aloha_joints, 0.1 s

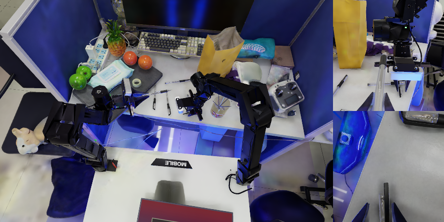R joints 31 113 76 -48 -19 -78, 292 -68 23, -13 31 -94, 94 33 -3, 21. L joints -2 83 18 65 69 1, 276 135 177, 33 -94 0, -94 -33 2, 8. Camera -176 14 894, 47 3 -88, 9 -100 1
[-0.033, 1.448, 0.312, 1.134, 1.200, 0.020, 0.09, 0.545, 1.977, 1.331, -0.846, -0.333, -1.354, 0.24]

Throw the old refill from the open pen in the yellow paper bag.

[-0.033, 1.448, 0.312, 1.134, 1.200, 0.020, 0.00, 0.545, 1.804, 1.272, -0.821, -0.310, -1.357, 0.25]
